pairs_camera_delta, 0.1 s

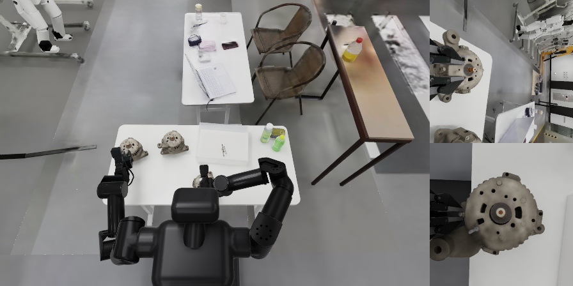R -53 295 1328, -3 43 90, 100 -3 4, 9. L -506 57 1361, -19 -52 83, 98 -16 13, 19. Camera 1430, 3 -49 -87

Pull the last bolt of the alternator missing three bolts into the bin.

R: position x=+1 y=-1 z=-2 rotation rx=-0.1 ry=+0.0 rz=+0.1 grip=-9 | L: position x=+0 y=+0 z=+0 rotation rx=+0.0 ry=+0.1 rz=+0.0 grip=+1
